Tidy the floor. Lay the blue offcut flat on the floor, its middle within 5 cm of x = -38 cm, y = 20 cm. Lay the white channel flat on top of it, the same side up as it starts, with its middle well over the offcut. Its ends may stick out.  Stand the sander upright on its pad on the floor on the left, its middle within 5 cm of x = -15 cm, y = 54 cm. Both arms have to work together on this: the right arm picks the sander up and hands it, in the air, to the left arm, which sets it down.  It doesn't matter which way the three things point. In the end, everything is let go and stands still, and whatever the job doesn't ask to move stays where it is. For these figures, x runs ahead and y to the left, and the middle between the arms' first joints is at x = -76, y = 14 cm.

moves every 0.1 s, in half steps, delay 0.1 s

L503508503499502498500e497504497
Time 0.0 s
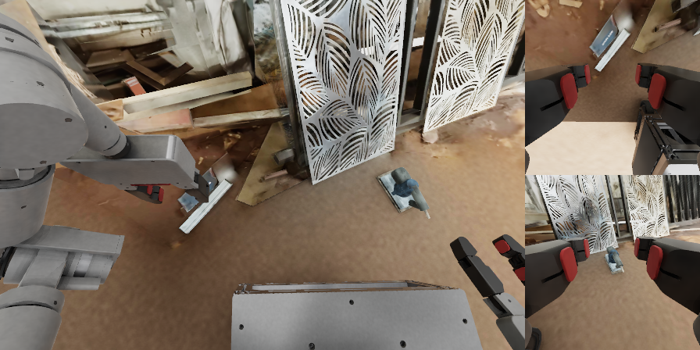C570 R656659257496537593600500504106e638570110 L443648287501600500600499498106e412585249

L506530511501508496500e490518488
L514560519504516492500e484534476
L516588524506520492500e476548464
L513608529508526491500e470554453
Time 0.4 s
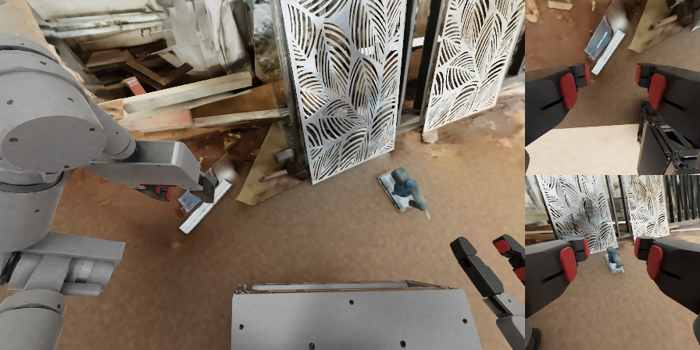C570 R656659257496537593600500504106e638570110 L447657290505600501599495489106e410590246

L508618531512532492500e468556445
L498626528513536496500e468556437
L492624521514538498500e469550434
L486618515515540502500e468544432
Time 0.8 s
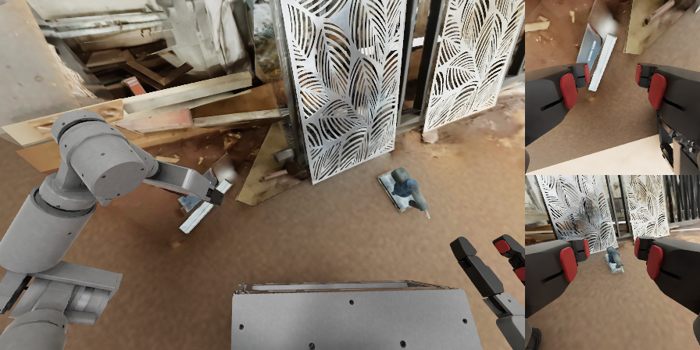C570 R656659257496537593600500504106e638570110 L449682296512599508593492465106e404601235

L482604508516538503500e471534436
L482586503514534504500e474526443
L483564499511526503500e480518458
L487536500507516502500e487510473
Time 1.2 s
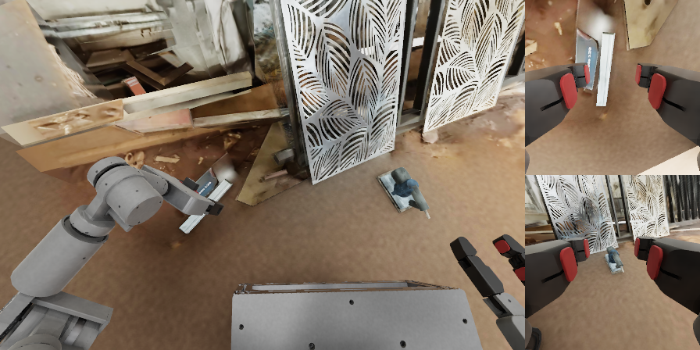C570 R656659257496537593600500504106e638570110 L447702297513598515581498441106e399608223

L492514500503506501500e495502491
L494502502
L494498502
L492498502
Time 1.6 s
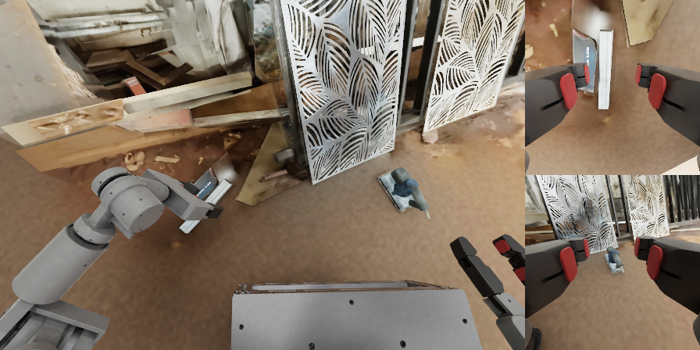C570 R656659257496537593600500504106e638570110 L447706297514598516578499438106e398609220

L492498502
L494498502
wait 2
L498506501e504500505
L497520503497500503500e515504514
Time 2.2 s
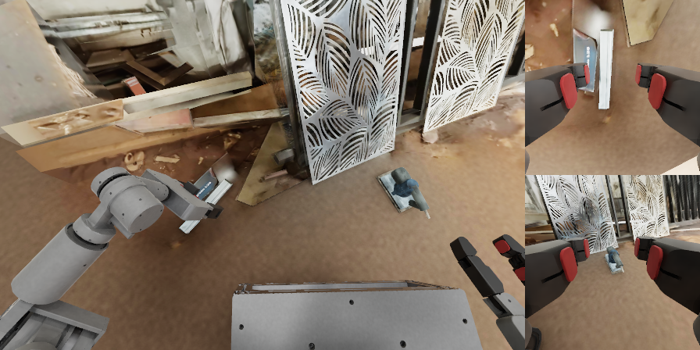C570 R656659257496537593600500504106e638570110 L446706297514598516578499437106e399609221

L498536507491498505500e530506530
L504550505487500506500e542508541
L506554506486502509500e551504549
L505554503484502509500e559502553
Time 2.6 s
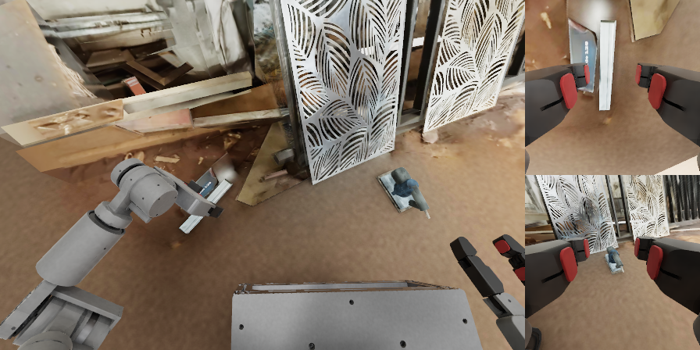C570 R656659257496537593600500504106e638570110 L446714298510599509578498438106e405610226

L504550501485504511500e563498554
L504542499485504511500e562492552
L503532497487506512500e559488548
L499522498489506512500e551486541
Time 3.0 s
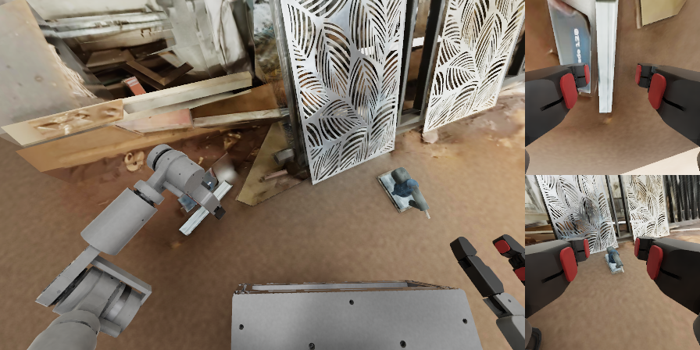C570 R656659257496537593600500504106e638570110 L446725297501600497577497436106e417609237

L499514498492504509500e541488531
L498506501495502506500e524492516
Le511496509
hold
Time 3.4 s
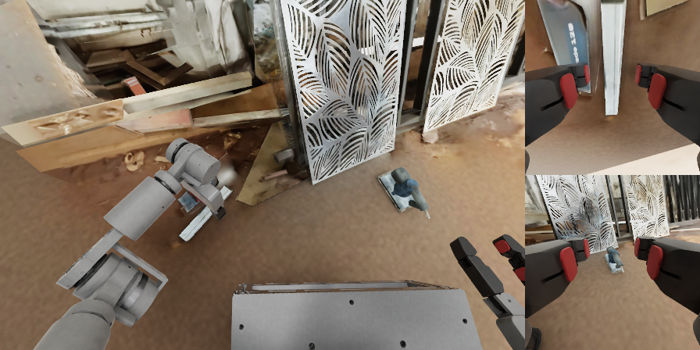C570 R656659257496537593600500504106e638570110 L445727296495600492576498435106e424607242

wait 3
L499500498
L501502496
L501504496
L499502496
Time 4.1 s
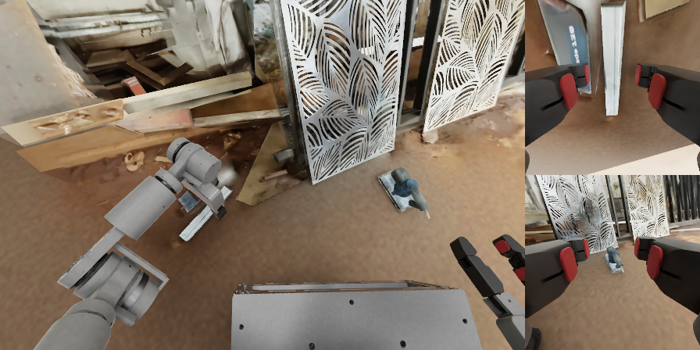C570 R656659257496537593600500504106e638570110 L446727297495600492575498434106e425607242

L499502496
L501502496
L501502496
L499502496
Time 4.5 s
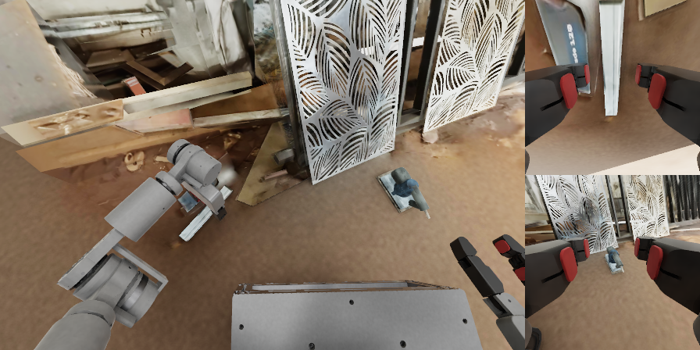C570 R656659257496537593600500504106e638570110 L446728296496600492575498434106e424607242

L499504496
L499504496
L501502496
L501502496
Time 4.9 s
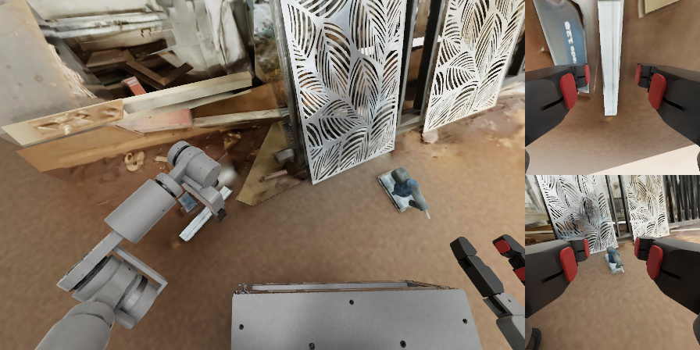C570 R656659257496537593600500504106e638570110 L446728295495600492575498434106e424608241

L501502496501500497500
L501504496
L498504494
L499502496
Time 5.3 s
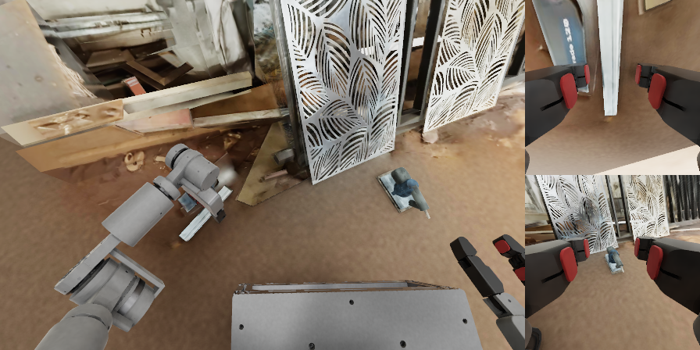C570 R656659257496537593600500504106e638570110 L445729294496600493575498434106e422609240

L501502496
L501502496
L501502496
L499504496
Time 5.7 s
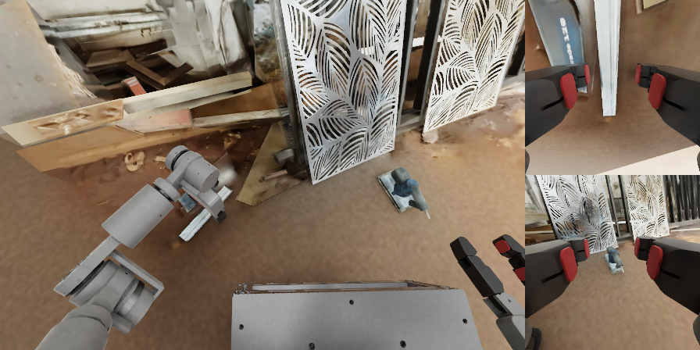C570 R656659257496537593600500504106e638570110 L446729293496600493575498434106e422609239

L499504496
L499502496
L501502496
L501502496
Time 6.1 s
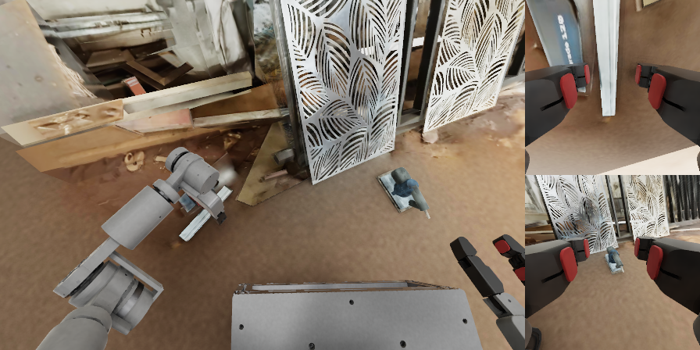C570 R656659257496537593600500504106e638570110 L446730293496600493575498434106e422610239

L501502496500498500500
L499502496
L499504496
L501504496
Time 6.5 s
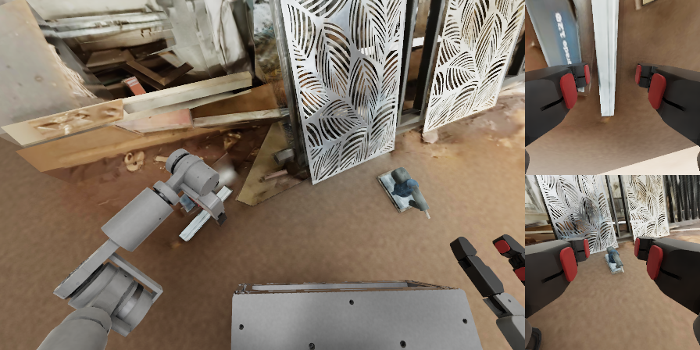C570 R656659257496537593600500504106e638570110 L446730292497600493576498434106e421610238

L501502496
L499502496
L499502496
L501502496
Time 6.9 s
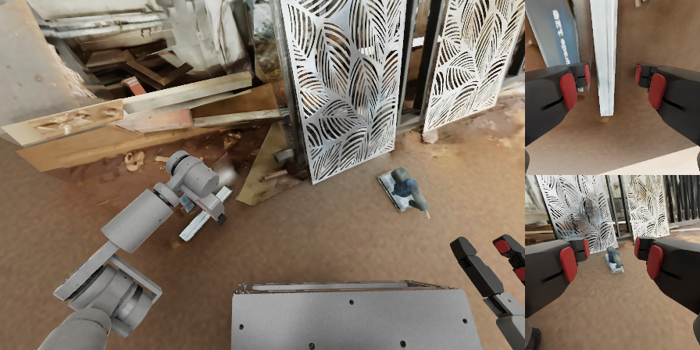C570 R656659257496537593600500504106e638570110 L446731291497600493576498435106e421611237

L501504496
L499504496
L499502496502498499500
L501502496
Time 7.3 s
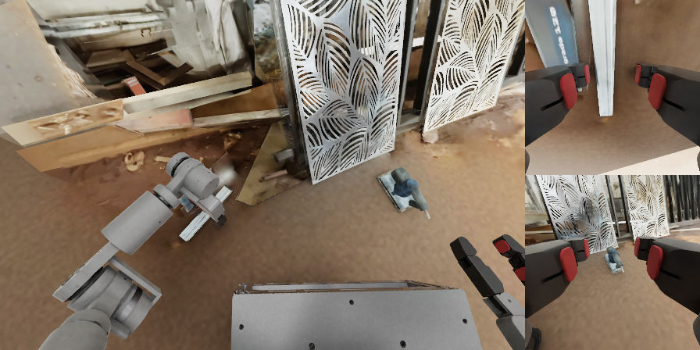C570 R656659257496537593600500504106e638570110 L446732290496600493576498435106e421611237

L500504494
L499502496
L499502498
L500504500
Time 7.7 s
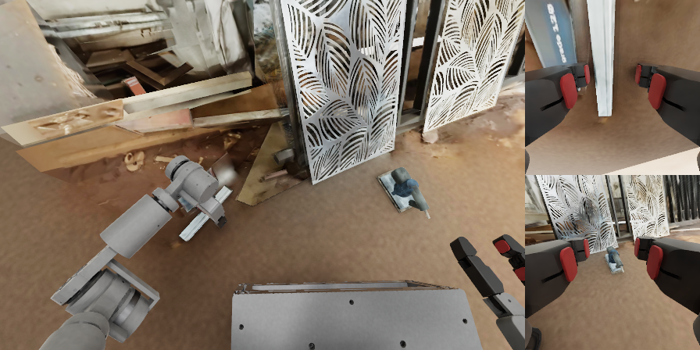C570 R656659257496537593600500504106e638570110 L446732289497600493576498435106e420612235

L500504500
L500504500
L500504500
L500504500
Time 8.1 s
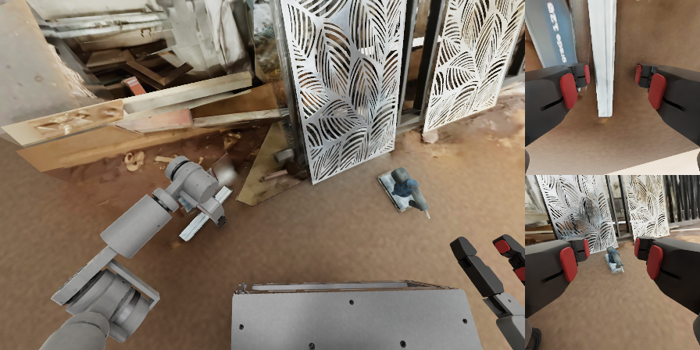C570 R656659257496537593600500504106e638570110 L446733289497600494576498435106e420612235

L500504500
L500504500
L500504500
L500504500
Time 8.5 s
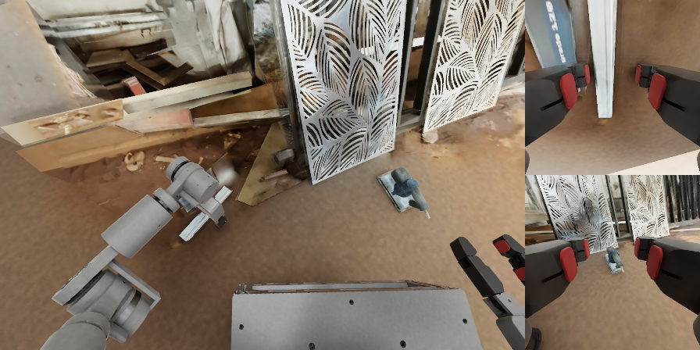C570 R656659257496537593600500504106e638570110 L446734289497600494576498435106e420613235

L500504500
L500504500
L500500500
L500500500
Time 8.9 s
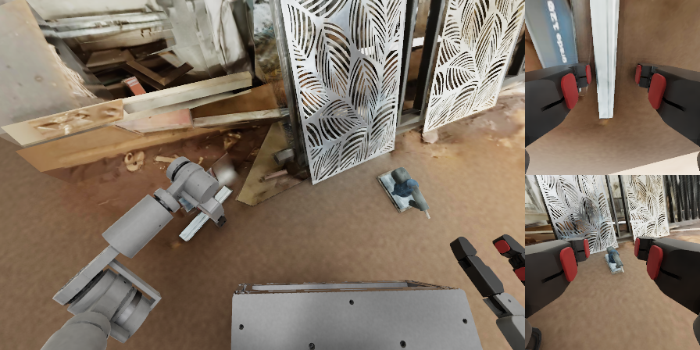C570 R656659257496537593600500504106e638570110 L445734290496600494577499436106e420613235

L501500497
L500496500
L499496498
hold
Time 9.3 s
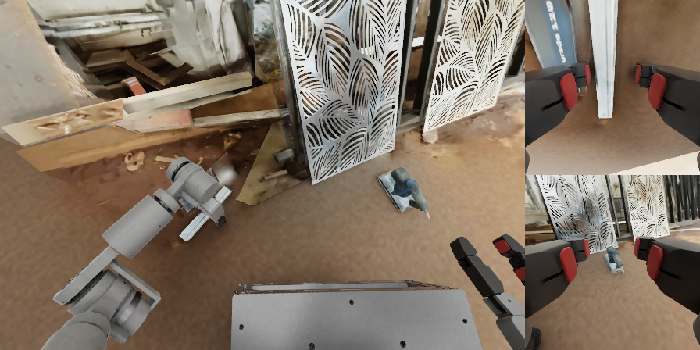C570 R656659257496537593600500504106e638570110 L445734290496600494576499435106e420613235

hold
hold
L500502500
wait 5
L500502500
L500504500
hold
hold
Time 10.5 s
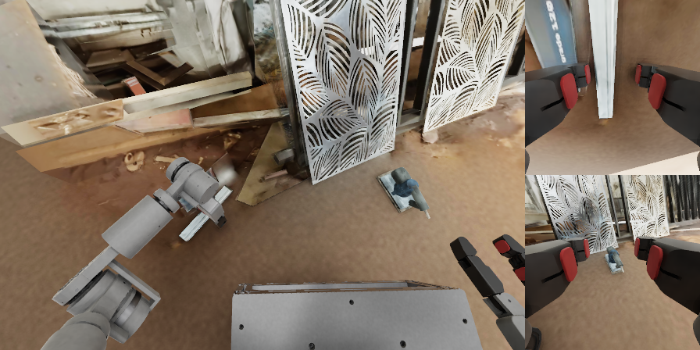C570 R656659257496537593600500504106e638570110 L445734290496600494576499435106e420613235

hold
hold
hold
L502500499501500502500
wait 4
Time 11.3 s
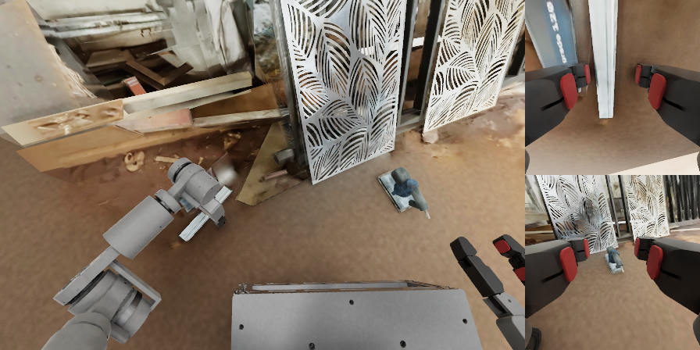C570 R656659257496537593600500504106e638570110 L445734290496600494576500435106e420613235

L500500500500498500479
L502500499499500498479
L501502497499500498490
L500504500500500500476
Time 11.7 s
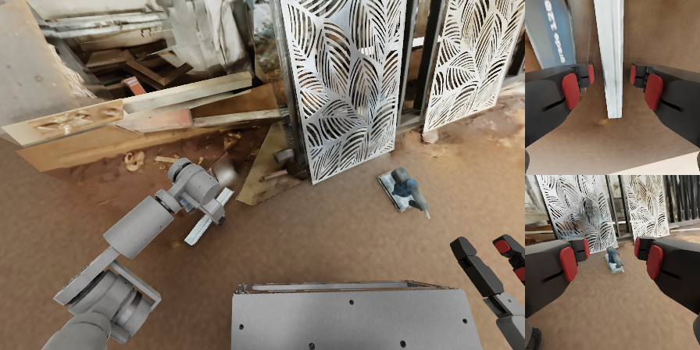C570 R656659257496537593600500504106e638570110 L446734289496600494576499435079e420613235

L501504502500500500480
L500504500500500500488
L500504500500500500506
L500502500500500500486
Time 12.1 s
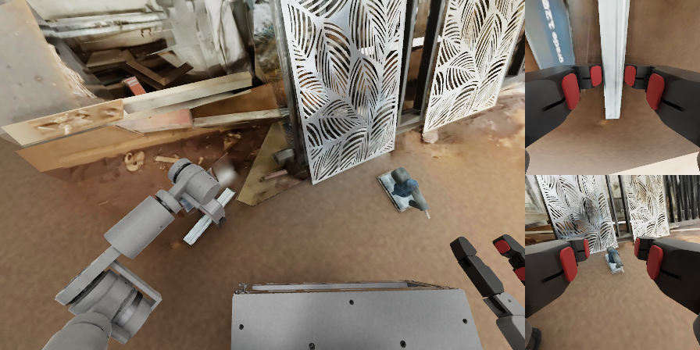C570 R656659257496537593600500504106e638570110 L446735289496600494576499435037e421613235

L500500500500500500493
L500500500500500500477
L500500500499500498487
L500500500499500498492
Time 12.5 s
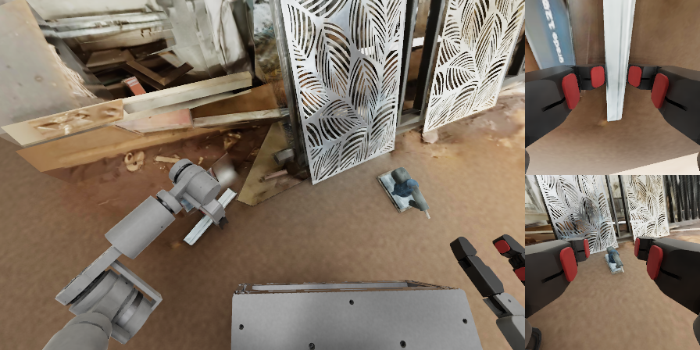C570 R656659257496537593600500504106e638570110 L446735289496600494576499435020e421613235

L500500500500500500492
L500500500500500500492
hold
hold
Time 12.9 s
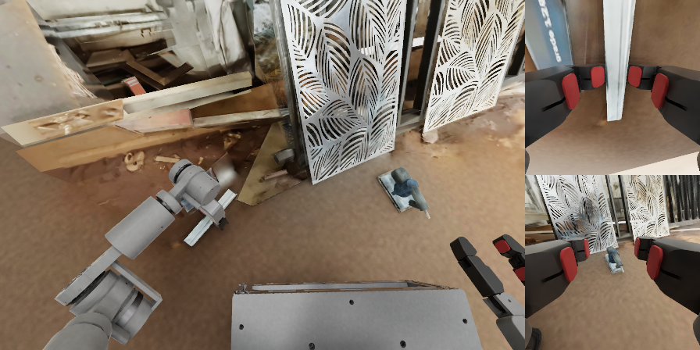C570 R656659257496537593600500504106e638570110 L446736288496600493576499435020e421613235

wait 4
L500492500
L500486500
L497456511500516500492
L491428519500532500492
L493452525502536499492
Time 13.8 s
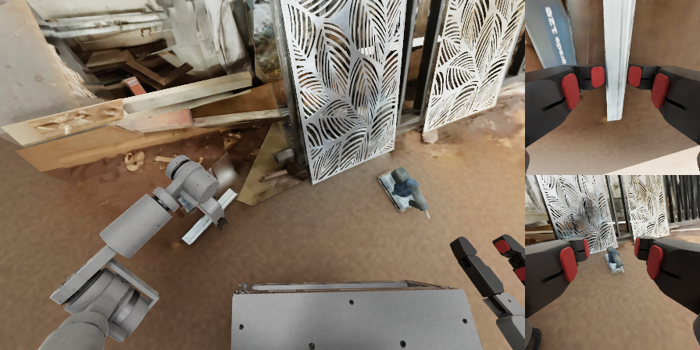C570 R656659257496537593600500504106e638570110 L446729290496600494571498429020e419611236

L491488524500536500492
L491502519500536500492
L492500521500536500492
L493500525500536500492
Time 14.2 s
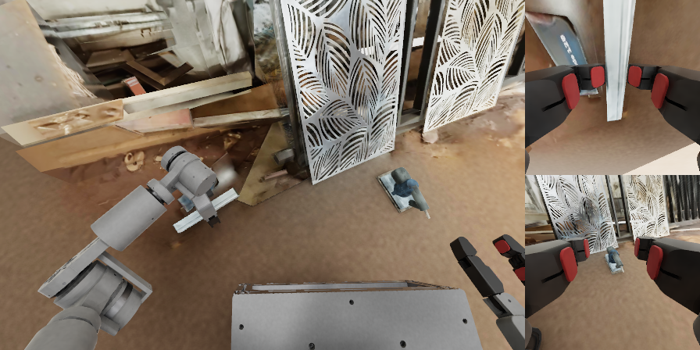C570 R656659257496537593600500504106e638570110 L443726294495600495549498413020e418607239

L493500523500536500492
L493500523500538500492
L493502523500536500492
L493500525500536500492
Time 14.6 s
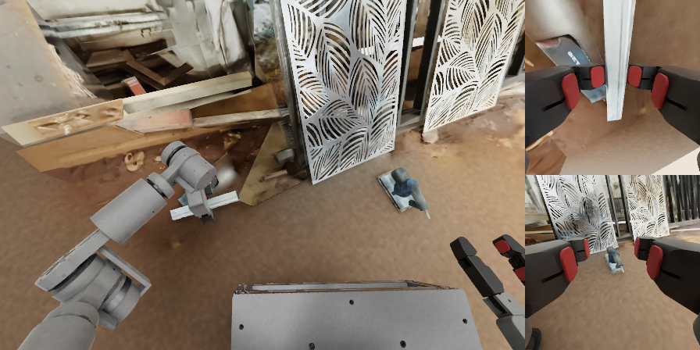C570 R656659257496537593600500504106e638570110 L441726299493600497524498403020e419604242

L493500523500536500492e509500503
L493500525502536499492e509502501
L493502523502536499492
L492502521500536500492
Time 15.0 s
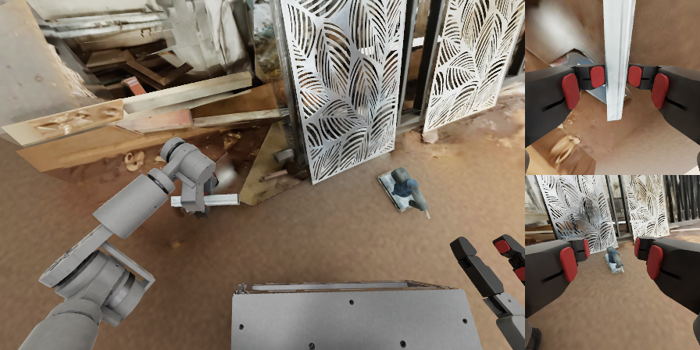C570 R656659257496537593600500504106e638570110 L441726304494600499497499400020e420603244

L493500523500536500492
L493500525500536500492
L493502523500536500492
L493500523500536500492e510500505
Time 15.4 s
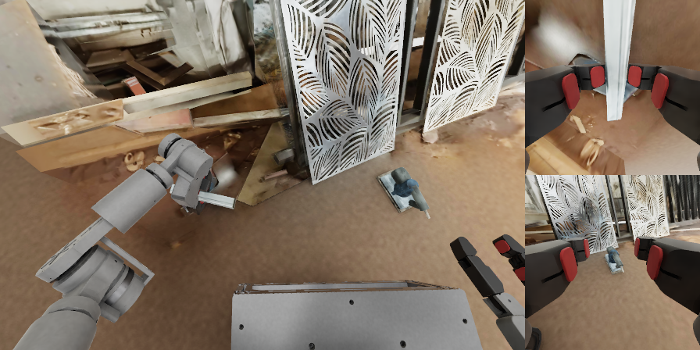C570 R656659257496537593600500504106e638570110 L438726309493600501470498405020e421601246

L494500521500534500492e511502503
L498500513500520500492
L497500511500518500492
L496502514500524500492
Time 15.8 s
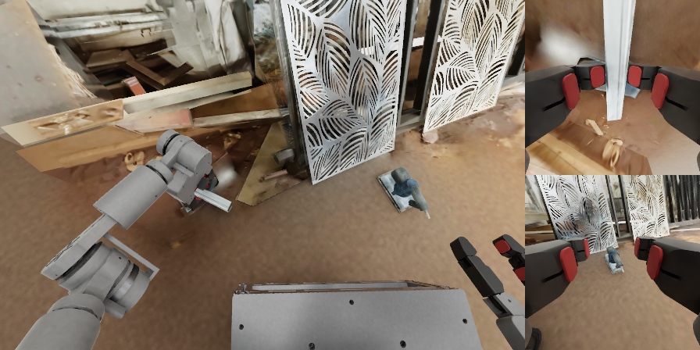C570 R656659257496537593600500504106e638570110 L437727312493600502451498413020e423600247

L497502516500524500493
L498504513500514500493
L499508509500508500493
L498508507
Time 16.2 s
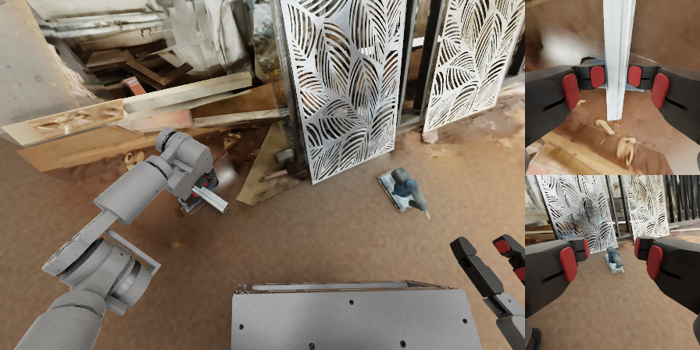C570 R656659257496537593600500504106e638570110 L436727315493600503440498420020e424599248

L498508507500504500493
L499506509502506499493
L500506506
L499506504500504500493
